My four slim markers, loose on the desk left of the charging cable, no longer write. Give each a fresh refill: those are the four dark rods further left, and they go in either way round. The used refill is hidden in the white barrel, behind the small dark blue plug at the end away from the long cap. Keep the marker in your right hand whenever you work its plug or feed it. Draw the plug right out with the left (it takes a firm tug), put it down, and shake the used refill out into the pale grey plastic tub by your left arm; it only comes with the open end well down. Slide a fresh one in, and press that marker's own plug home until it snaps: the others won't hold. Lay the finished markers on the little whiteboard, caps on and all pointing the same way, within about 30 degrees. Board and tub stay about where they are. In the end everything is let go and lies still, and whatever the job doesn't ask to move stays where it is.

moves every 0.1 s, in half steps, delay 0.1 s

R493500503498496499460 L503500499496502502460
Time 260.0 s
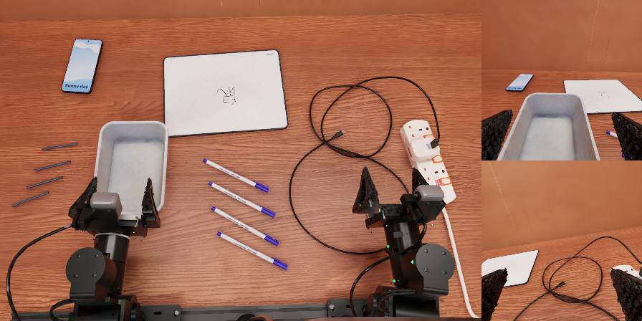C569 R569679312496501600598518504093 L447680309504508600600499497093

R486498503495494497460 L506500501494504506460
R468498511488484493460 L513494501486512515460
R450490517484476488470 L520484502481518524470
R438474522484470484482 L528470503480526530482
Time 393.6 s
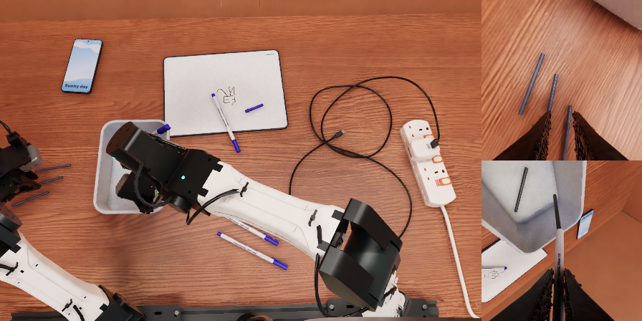C569 R454683327458569559420441511008 L390717318544589514547491412019

R500510504507502481500 L450486510513498513500
R500508504506502482500 L452484511513498513500
R501506505506502485500 L457480514513498513500
R500506504506502485500 L459478515513498513500
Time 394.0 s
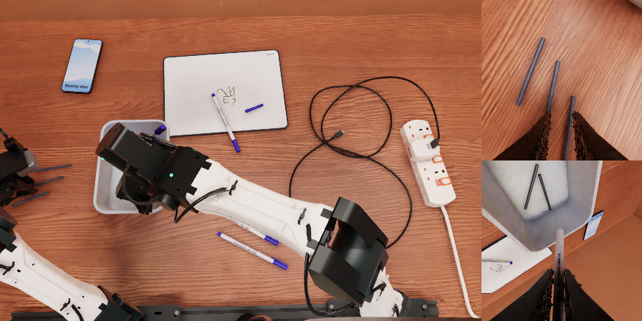C569 R454684327465572559415449512008 L387720317543589514548491412019

R501510503505500480500 L457480514512498512500
R501514503506500478500 L454480515513496513500
R500512504507500481500 L459478515513496513500
R501510503506502482500 L466474515512498512500
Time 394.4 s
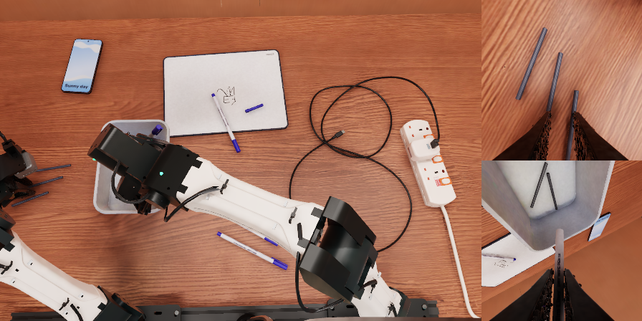C569 R454685326471575560411456512008 L385721316542589514548491413019

R501504505504502489500 L470470515513498510500
R500502504506500494500 L469470517513498510500
R501502503506500494500 L469470517513498510500
R501504503506500494500 L469470517513498510500
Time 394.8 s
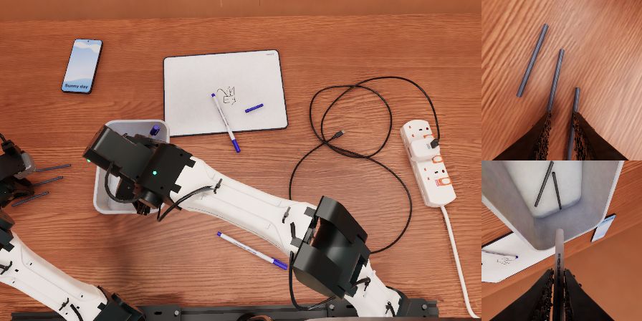C569 R454686327474576560409460512008 L384721316542590515548492413019

R501504503505500496500 L476474513511498509500
R501504503 L487480511509498505500
R501504503 L494482510507500504500
R500504500 L495482509505500503500
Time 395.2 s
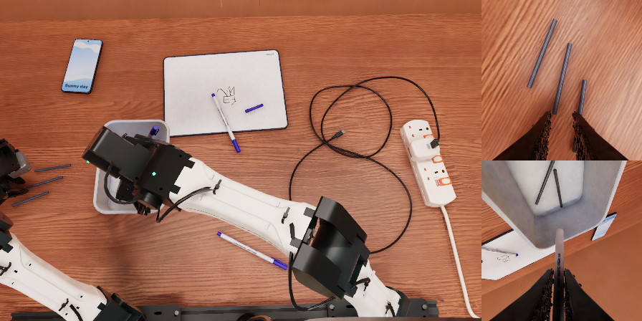C569 R454686327476575561409461511008 L381720317539590517549495413019

L496484507
L497486505
R501504498 L500488504
R501504498 L499490502
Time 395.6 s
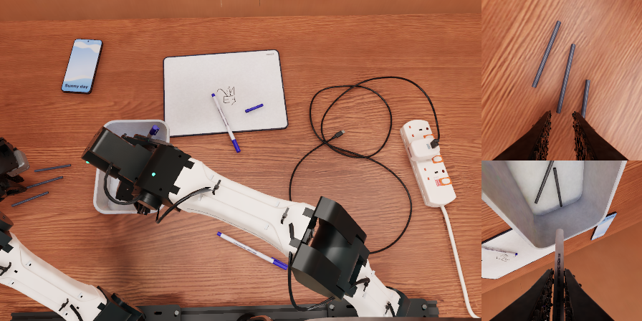C569 R454686327476575562409461511008 L381719318539590518549497413019

R501504498 L500492500
R501504498 L502498501
R501504498
R501504498
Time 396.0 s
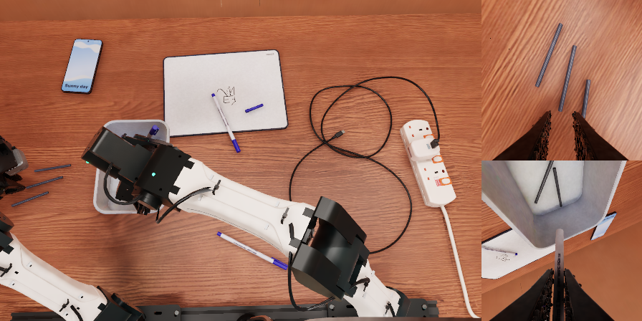C569 R454686327476575562409461511008 L381718318538590519549498413019

R501504498
R501504498
R503504499
R502504501
R502504501
R502504501
R502504501
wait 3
L504508500
L510514503
L519522504
L525526501
L530524501
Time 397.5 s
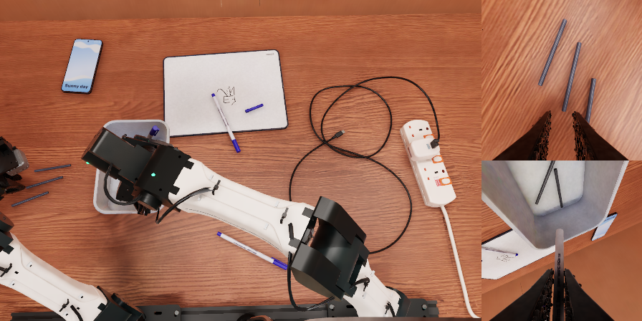C569 R454686327476575562408461511008 L380720319536591520549500413019

L524516503
L521516501
L517518499
L518522497
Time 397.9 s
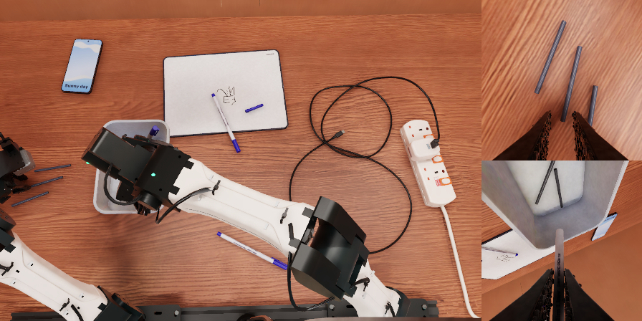C569 R454686327476575562408461511008 L382722319536591520549500413019

L518522497
L517522499499502495500
L518520497497502493500
L519518495497502493500
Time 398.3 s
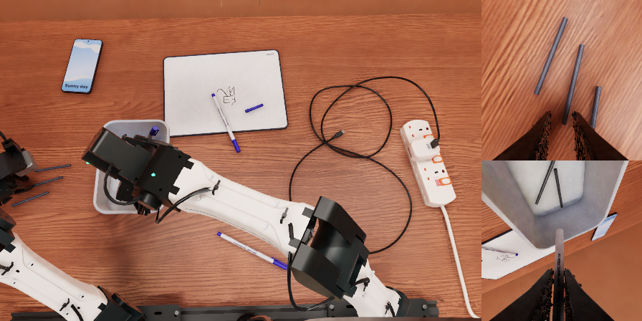C569 R454686327476575562408461511008 L381723320536591521550501413019

L519518495497502493500
L519518495497502493500
L518516497497502493500
L516516496496502495500
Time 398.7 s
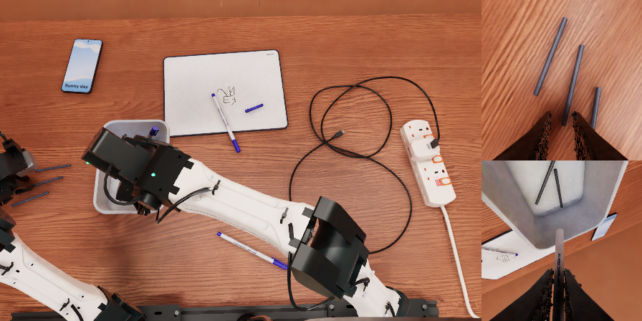C569 R454686327476575562408461511008 L382724320536591521550500413019

L514514497496502495500
L509512496
L505512496
L504512498
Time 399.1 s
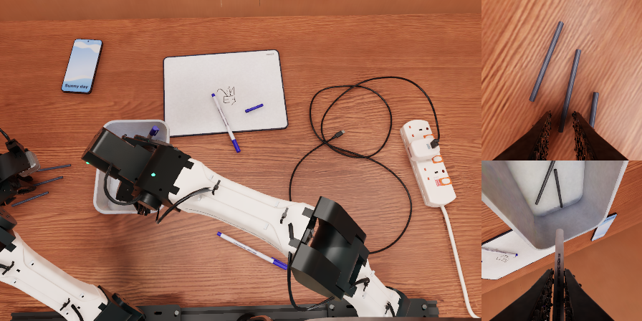C569 R454686327476575562408461511008 L383724320537591520549499413019

L504510498
L504510498
L503508499
L501506498
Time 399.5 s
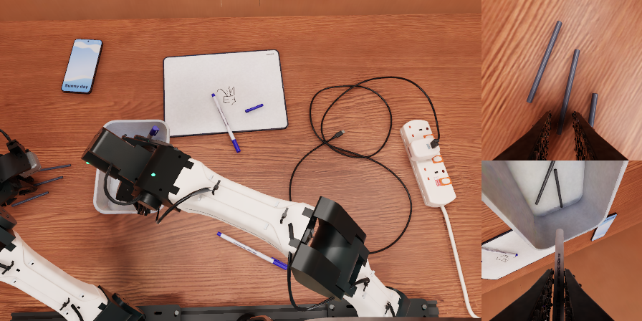C569 R454686327476575562408461511008 L384725319538591520549499413019

L501506498
L501506498
L501506498
R500500500500500500490 L501506498498500499481
L501506498498500499481
L500506496
L500506496
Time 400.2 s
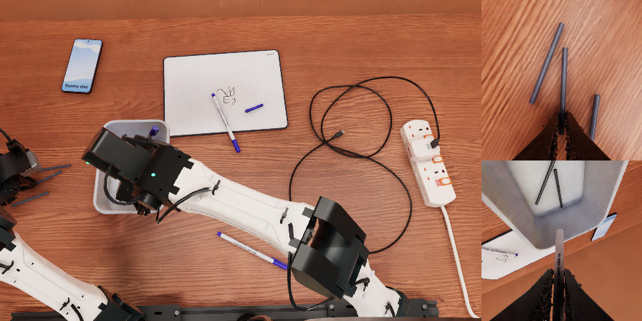C569 R454686327476575562408461511008 L384725320538590521549500413004

L500506496
R501488498501500503493 L500490496499500502497
R501474498500500507493 L500476496501500505497
R515442498499500518493 L510438494507500509497
R531408495499502530493 L522398494509500512497
R558380493501502542493 L543362498508500510497
R575356496502504555493 L556340503510500506497
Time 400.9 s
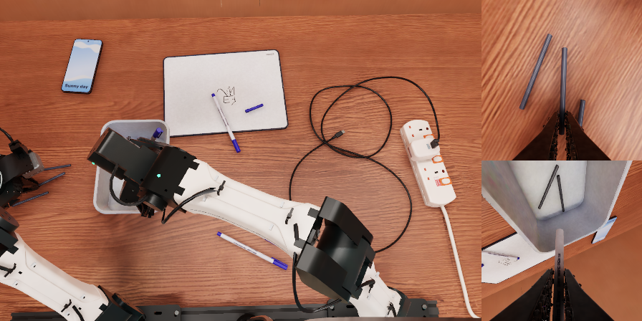C569 R456685326472575560410458511008 L388720318539590520548498412004

R579382493502502552493 L561360504508498502497
R570422493499500544493 L558386504507496500497
R561460487496498537493 L555400505507496500497
R542478488494498526493 L539418505509496501497
